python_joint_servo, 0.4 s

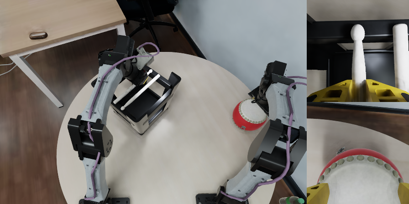R joints -25 106 89 -54 15 36, 365 -446 140, 18 -36 -92, -90 -44 0, 67. L joints -14 121 124 -65 15 26, 479 66 214, 37 -36 -86, -69 -72 1, 13. Camera -34 17 889, 50 0 -87, -4 -100 -2
right.servo_j([-0.434, 1.858, 1.552, -0.934, 0.253, 0.637])
right.gripper.move(0.067)
left.servo_j([-0.241, 2.112, 2.157, -1.141, 0.266, 0.450])
left.gripper.move(0.013)

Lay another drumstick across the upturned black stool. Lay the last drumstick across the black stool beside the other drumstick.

right.servo_j([-0.482, 1.979, 1.604, -0.856, 0.239, 0.588])
left.servo_j([-0.240, 2.108, 2.149, -1.120, 0.263, 0.452])
left.gripper.move(0.000)
